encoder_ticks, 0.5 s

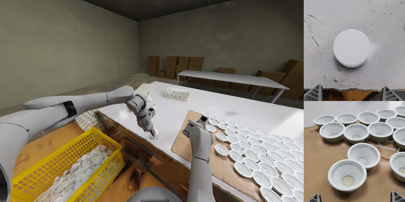R joints -54 23 4 -127 8 -57 -55, 525 -387 104, 51 -61 -60, -77 -64 0, 83. L joints -24 43 82 -109 -136 57 63, 486 39 110, 24 -17 -96, -59 -81 -1, 73. Base. Camera 45 24 646, 87 0 -50, 0 -100 0
1435,2311,2096,598,2143,1403,1421,83,1773,2539,2983,811,498,2702,2765,73,0,0,2048

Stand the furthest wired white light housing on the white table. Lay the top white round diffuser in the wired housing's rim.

1435,2311,2096,598,2144,1403,1421,84,1773,2539,2983,811,498,2702,2765,72,24,-5,2059
